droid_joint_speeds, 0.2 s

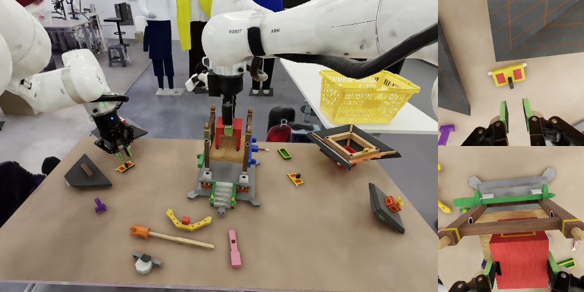R joints 28 23 12 -81 -7 102 -41, 535 -6 208, 0 -5 -100, 99 -11 0, 69. L joints -36 14 37 -117 -25 120 -35, 556 352 67, -9 -23 -97, 78 -62 7, 26. Camera -101 18 577, 82 1 -57, 3 -100 2

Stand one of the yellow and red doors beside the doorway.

[0.00, 0.00, 0.00, 0.00, 0.00, 0.00, 0.00, 0.67, 0.00, 0.12, 0.02, 0.09, 0.02, -0.02, -0.16, 0.71]
